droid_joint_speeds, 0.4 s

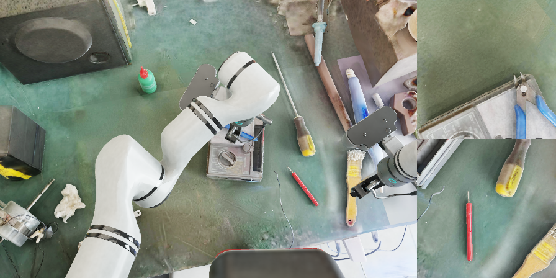R joints 33 70 -103 -113 -101 -106 198, 245 -270 92, -3 3 -100, 54 -84 -4, 22. L joints -88 -116 97 42 135 95 -289, 388 -18 68, 8 -5 -100, 86 -51 9, 30. Camera 120 59 912, 28 -1 -96, -3 -100 0

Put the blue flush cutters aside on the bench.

[0.00, 0.00, 0.00, 0.00, 0.00, 0.00, 0.00, 0.64, 0.01, -0.02, 0.01, -0.03, 0.01, -0.04, 0.01, 0.55]
